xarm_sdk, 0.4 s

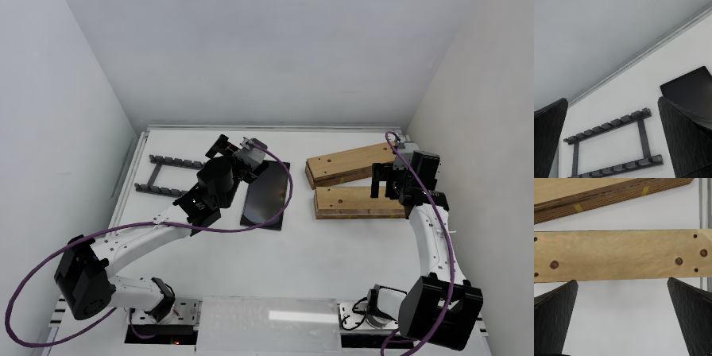R 332 -355 211, 77 0 -63, 2 -100 4, 92. L 364 91 333, 97 -23 -5, -22 -82 -53, 91. Camera -178 -6 972, 57 2 -82, 2 -100 -1
right.set_servo_cartesian([332.4, -355.5, 210.6, 176.7, -50.7, 4.0])
right.set_gripper_position(849)
left.set_servo_cartesian([363.6, 90.9, 333.4, -95.0, -57.7, -99.1])
left.set_gripper_position(843)

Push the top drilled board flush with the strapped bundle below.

right.set_servo_cartesian([335.6, -334.0, 300.9, 180.3, -57.5, -4.6])
right.set_gripper_position(850)
left.set_gripper_position(846)
